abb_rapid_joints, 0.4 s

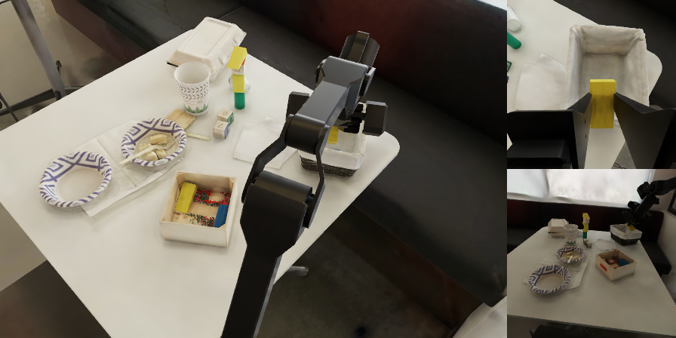R joints -45 127 112 -45 -8 -12, 405 -371 133, 44 -25 -86, -50 -86 -1, 20. Camera -118 -2 737, 59 -22 -77, -34 -94 0
MoveAbsJ [-44.9,126.7,112.0,-45.3,-7.8,-12.4], vmax, fine, tool0;
g_MoveTo 19.9;

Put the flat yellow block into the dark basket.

MoveAbsJ [-44.4,143.5,129.6,-44.1,-9.5,-13.9], vmax, fine, tool0;
g_MoveTo 0.0;
